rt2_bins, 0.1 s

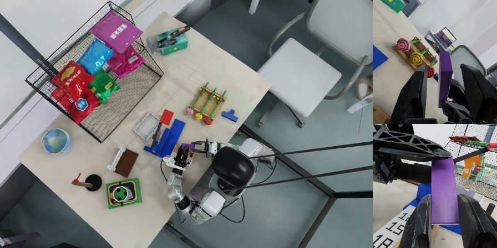R 214 -31 104, 82 56 14, 52 -82 23, 26. L 242 0 134, 35 -94 7, -64 -18 75, 33. Camera 93 189 1331, 17 -23 -96, -80 -60 0

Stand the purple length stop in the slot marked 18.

0 128 128 128 128 128 128 255 128 127 128 128 128 128 169
